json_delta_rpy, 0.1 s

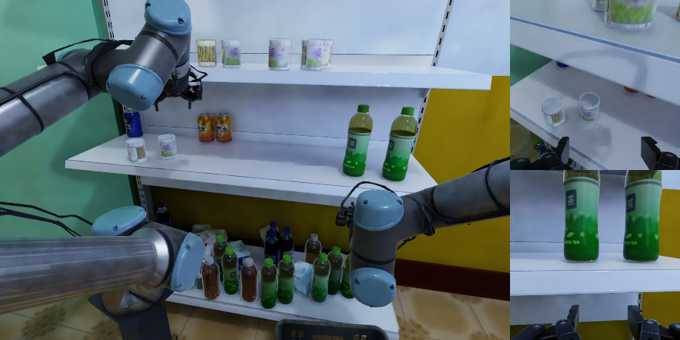R 419 27 506, 97 23 -7, 23 -97 0, 56. L 236 521 769, 49 59 -64, 77 -64 0, 79. Camera -292 -57 908, 78 48 -40, 52 -86 -1

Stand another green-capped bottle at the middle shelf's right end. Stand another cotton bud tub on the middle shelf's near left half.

{"right": {"position": {"x": 3.9, "y": 10.1, "z": -25.7}, "rotation": {"roll": 0.1, "pitch": 0.0, "yaw": 0.3}}, "left": {"position": {"x": -2.5, "y": -4.5, "z": 23.9}, "rotation": {"roll": -0.2, "pitch": 0.1, "yaw": -0.8}}}
